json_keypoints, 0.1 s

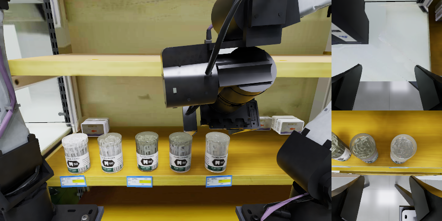R 114 -87 145, 85 2 -53, 3 -100 1, 76. L 189 505 230, 83 0 -56, 0 -100 0, 87. Camera -247 5 298, 95 0 -30, 0 -100 -1
{"right": {"points": [12.3, -89.1, 208.8, 112.5, -38.9, 144.4, 115.1, -134.6, 145.1]}, "left": {"points": [90.3, 505.5, 297.4, 189.2, 451.5, 229.9, 189.4, 558.5, 229.5]}}

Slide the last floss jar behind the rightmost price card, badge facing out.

{"right": {"points": [13.2, -90.3, 208.6, 113.4, -40.9, 143.7, 116.1, -136.8, 145.7]}}
